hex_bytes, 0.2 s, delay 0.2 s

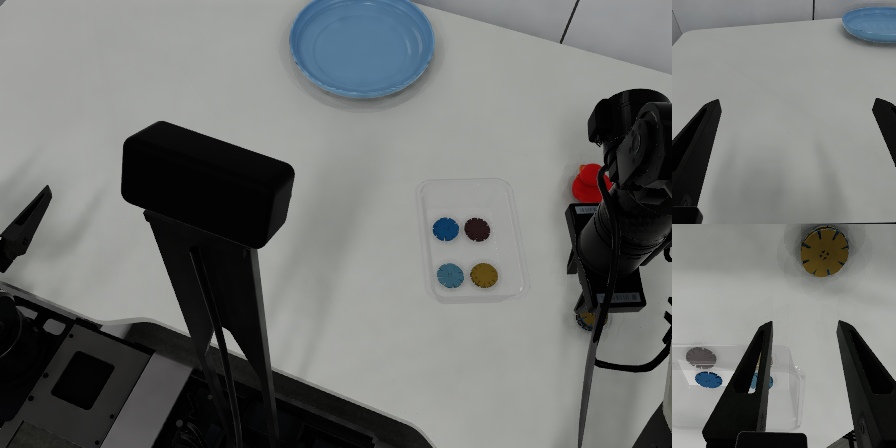R 249 628 276, 0 100 1, 4 1 -100, 41. L -343 574 371, 40 3 91, 91 6 -41, 97. Camera 690, 0 87 49, 100 0 0

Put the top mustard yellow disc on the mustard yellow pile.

84482588280080080091C800800800800800800000
